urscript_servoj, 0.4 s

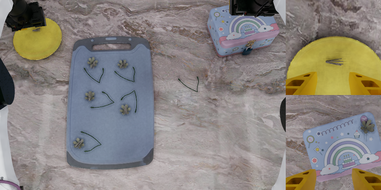R joints 6 124 121 -63 2 6, 509 -257 172, 40 0 -92, 0 -100 -1, 43. L joints 4 145 133 -64 -1 -8, 544 344 47, 22 5 -97, 21 -98 0, 38. Camera -1 -10 871, 36 2 -93, 1 -100 -2
servoj([0.0997, 2.1642, 2.1080, -1.0999, 0.0316, 0.1021]) # right
rq_move(136) # right
servoj([0.0642, 2.5334, 2.3231, -1.1188, -0.0258, -0.1435]) # left
rq_move(152) # left

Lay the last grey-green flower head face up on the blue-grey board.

servoj([0.0047, 2.3309, 2.2949, -1.1119, 0.0158, 0.0629]) # right
rq_move(135) # right
rq_move(148) # left
